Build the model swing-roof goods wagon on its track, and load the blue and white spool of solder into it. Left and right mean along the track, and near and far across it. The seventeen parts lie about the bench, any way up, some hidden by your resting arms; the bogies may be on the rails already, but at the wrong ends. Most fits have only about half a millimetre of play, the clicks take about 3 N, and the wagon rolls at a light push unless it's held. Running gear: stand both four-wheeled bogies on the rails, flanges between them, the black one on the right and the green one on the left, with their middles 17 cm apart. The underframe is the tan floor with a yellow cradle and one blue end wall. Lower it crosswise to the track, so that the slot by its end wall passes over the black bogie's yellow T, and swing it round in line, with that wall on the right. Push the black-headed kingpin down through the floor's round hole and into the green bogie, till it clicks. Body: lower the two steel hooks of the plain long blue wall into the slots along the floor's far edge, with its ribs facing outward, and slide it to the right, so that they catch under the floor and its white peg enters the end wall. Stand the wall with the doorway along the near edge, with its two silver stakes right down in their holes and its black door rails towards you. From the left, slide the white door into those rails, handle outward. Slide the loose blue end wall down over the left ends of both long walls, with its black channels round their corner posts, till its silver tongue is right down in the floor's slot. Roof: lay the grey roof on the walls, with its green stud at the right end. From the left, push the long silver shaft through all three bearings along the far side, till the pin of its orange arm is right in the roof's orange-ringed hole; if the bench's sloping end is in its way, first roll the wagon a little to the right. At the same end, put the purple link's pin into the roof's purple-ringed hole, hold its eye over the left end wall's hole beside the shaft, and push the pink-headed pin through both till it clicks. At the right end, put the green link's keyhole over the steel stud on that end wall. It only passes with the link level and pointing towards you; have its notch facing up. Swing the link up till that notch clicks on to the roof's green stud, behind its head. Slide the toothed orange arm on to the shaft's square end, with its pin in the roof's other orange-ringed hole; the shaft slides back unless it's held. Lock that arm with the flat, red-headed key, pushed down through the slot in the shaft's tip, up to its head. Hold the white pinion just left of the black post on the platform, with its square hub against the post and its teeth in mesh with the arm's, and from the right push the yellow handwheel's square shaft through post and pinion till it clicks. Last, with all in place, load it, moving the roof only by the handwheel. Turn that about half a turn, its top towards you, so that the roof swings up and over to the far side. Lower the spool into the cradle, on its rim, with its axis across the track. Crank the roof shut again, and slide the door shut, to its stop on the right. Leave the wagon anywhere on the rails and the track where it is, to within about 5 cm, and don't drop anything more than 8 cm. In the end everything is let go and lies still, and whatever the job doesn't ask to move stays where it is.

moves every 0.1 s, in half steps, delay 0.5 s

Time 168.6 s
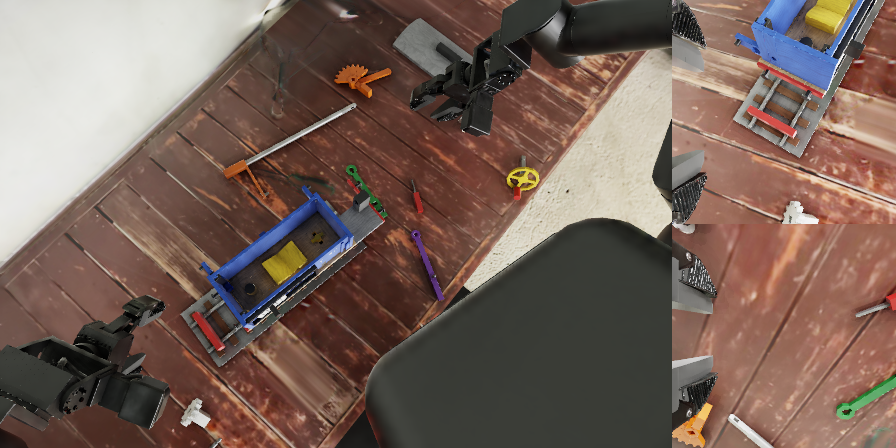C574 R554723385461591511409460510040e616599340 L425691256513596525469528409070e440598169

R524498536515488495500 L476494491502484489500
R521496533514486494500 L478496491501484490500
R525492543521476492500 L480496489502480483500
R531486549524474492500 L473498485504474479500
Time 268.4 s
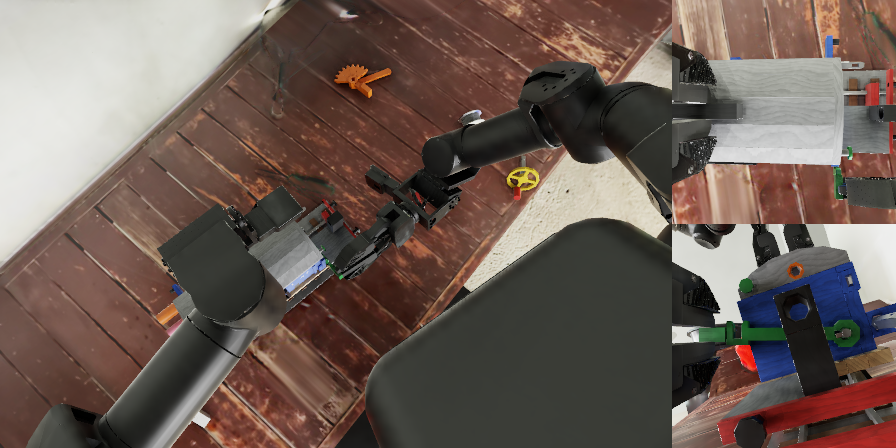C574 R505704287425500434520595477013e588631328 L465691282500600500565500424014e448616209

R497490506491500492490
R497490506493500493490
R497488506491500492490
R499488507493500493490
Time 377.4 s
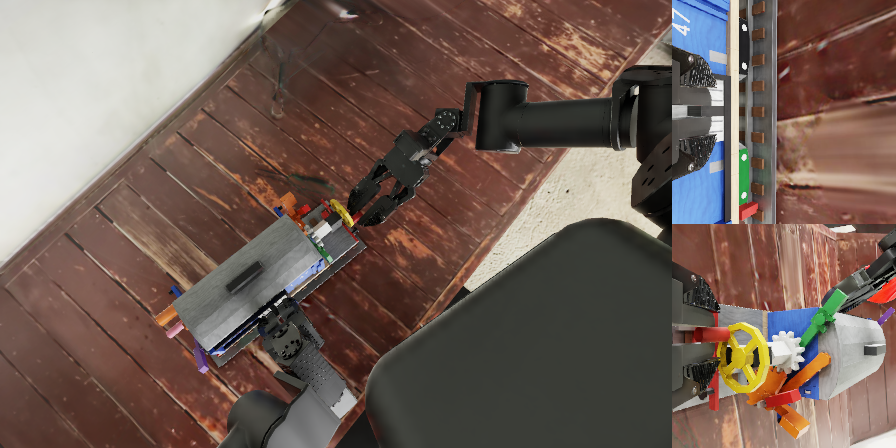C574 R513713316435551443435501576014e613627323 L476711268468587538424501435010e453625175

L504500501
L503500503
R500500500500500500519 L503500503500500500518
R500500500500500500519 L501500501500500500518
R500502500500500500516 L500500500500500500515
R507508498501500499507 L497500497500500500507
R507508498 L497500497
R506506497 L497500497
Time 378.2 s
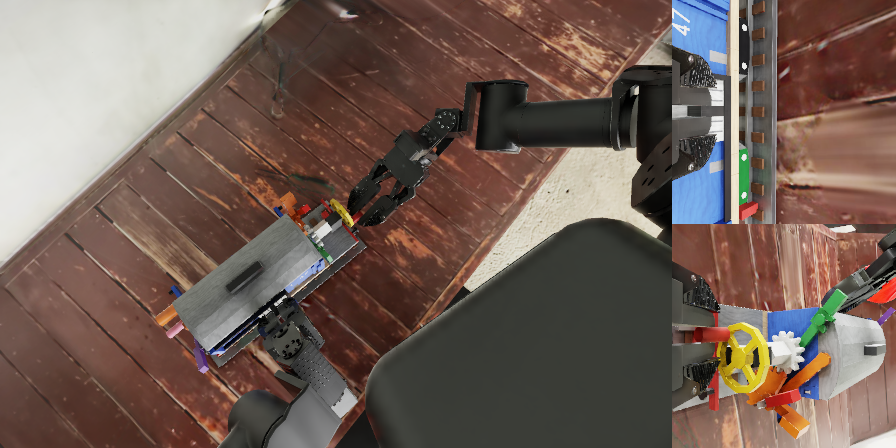C574 R513713316435551443435501576015e613627323 L476711268468587538424501435011e453625176

R504504498 L496500499
R504504498
R503502500
hold
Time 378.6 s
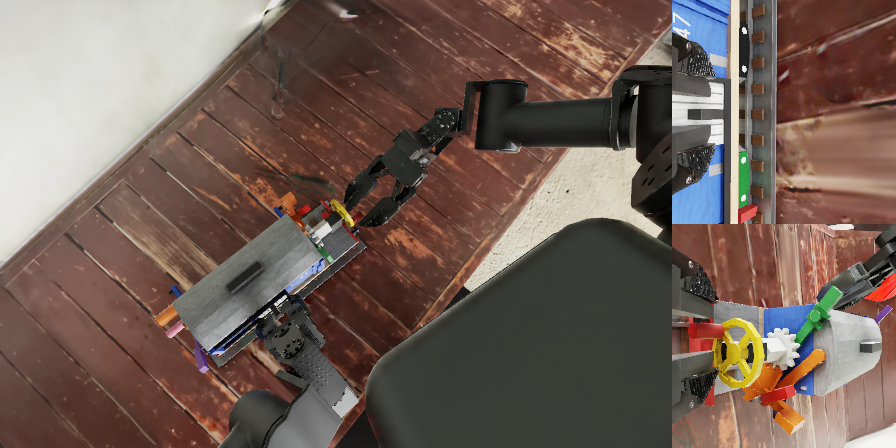C574 R513713316434550444435500576031e613627323 L476711268469587539424501435027e453625176

hold
hold
hold
R520478516 L505478494
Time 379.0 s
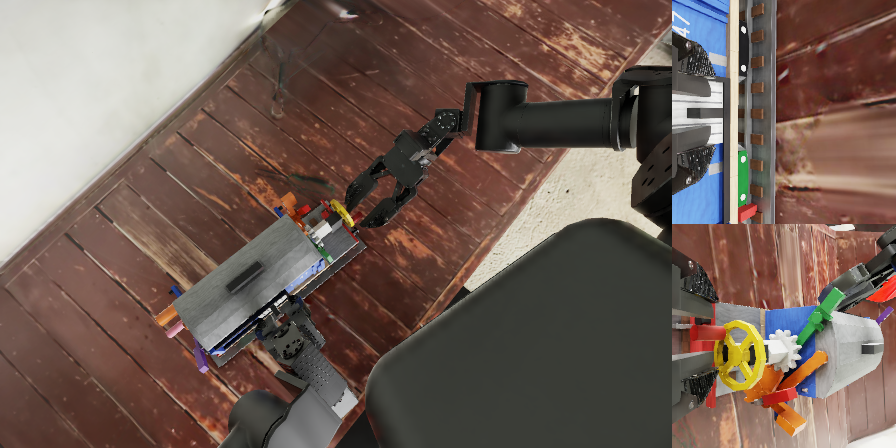C574 R513713316435550444435500576031e614626324 L476711268469587538424501435027e453625175

R541456533 L511458486
R535424533 L514444485
R519402518 L514440485
R503434503 L508450494
R498478496 L503466500
R498500493 L499474501
L499478501
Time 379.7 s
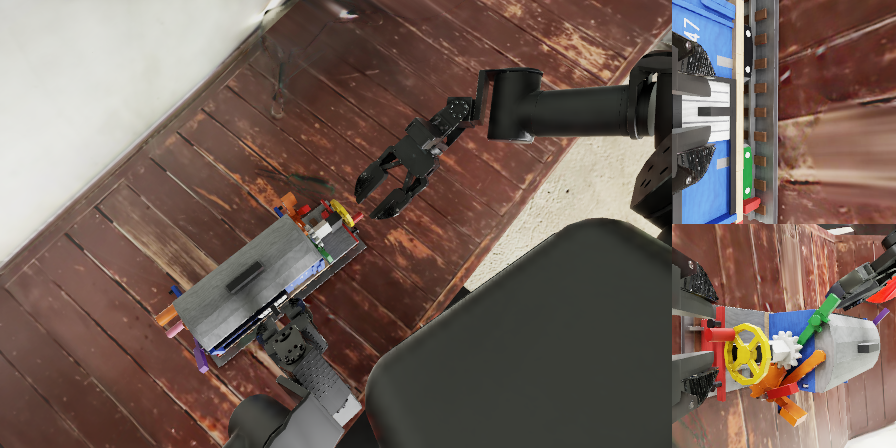C574 R519705321435551444435501576031e618620326 L478704265468587538424501435027e452623174

L499482501
L499484501
L500484500
L500484500
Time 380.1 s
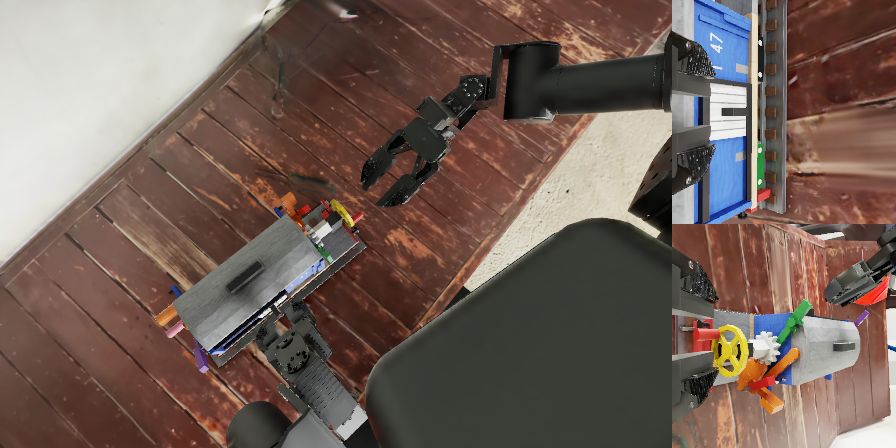C574 R520697322435551444435500576031e622612329 L479696264469587538424501435027e451621172

L500488500
L499494501
hold
hold
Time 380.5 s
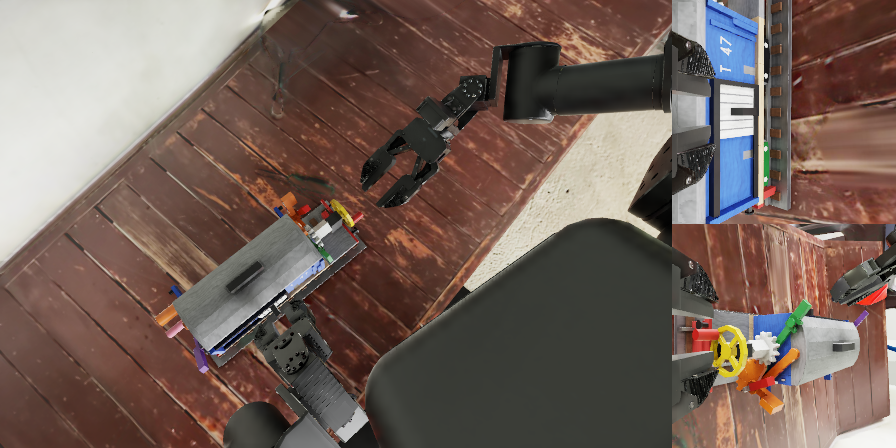C574 R520697322435551444435500576031e622612329 L479693264469587538424501435027e450620172

hold
hold
hold
hold
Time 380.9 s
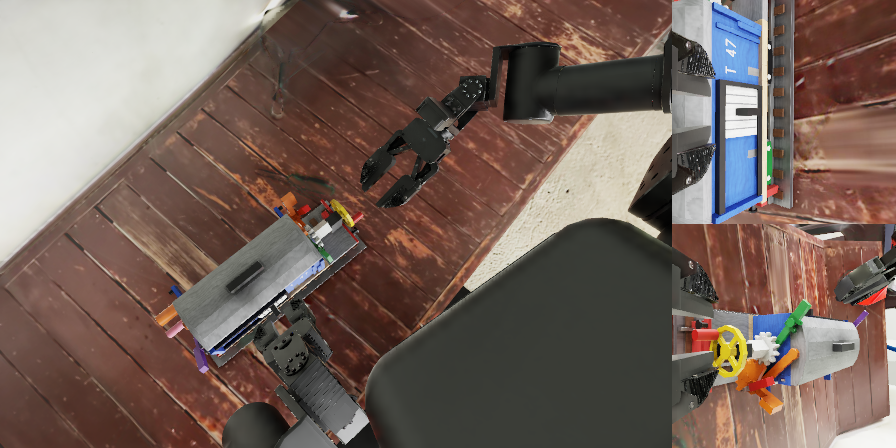C574 R520697322435551444435500576031e622613329 L479692264469587538424501435027e450620172

hold
hold
hold
hold
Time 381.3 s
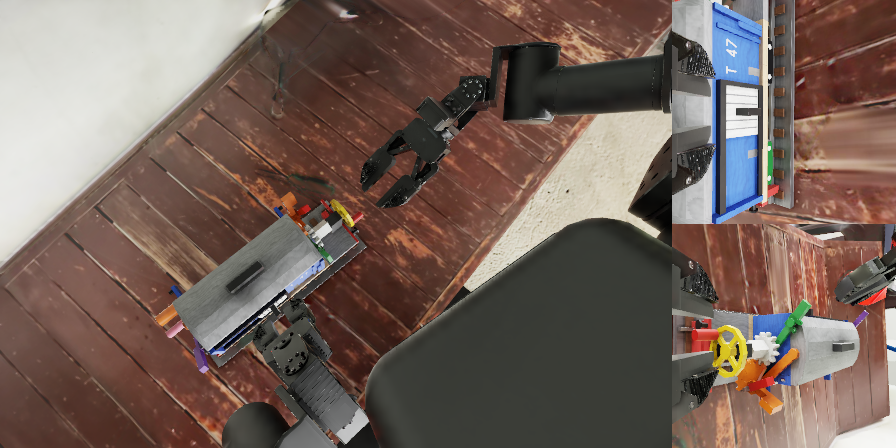C574 R520697322435551444435500576031e622613329 L479691264468587539424501435027e450620172

hold
hold
hold
hold
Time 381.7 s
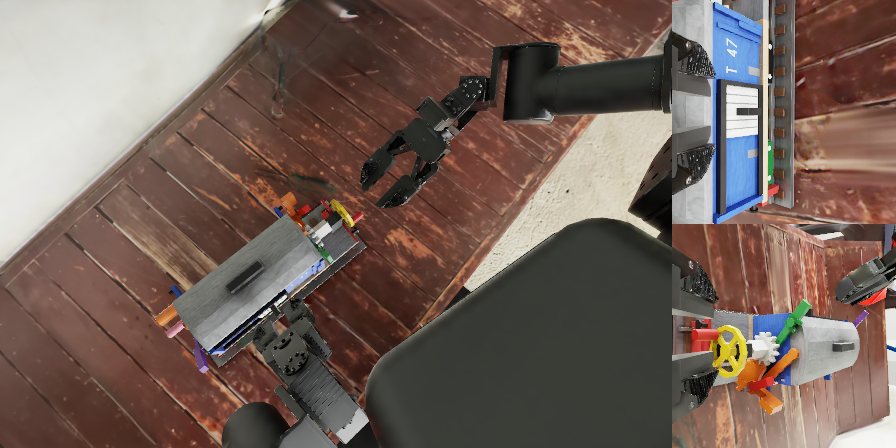C574 R520697322435551444435500576031e622613329 L479691264468587538424501435027e450620172

done
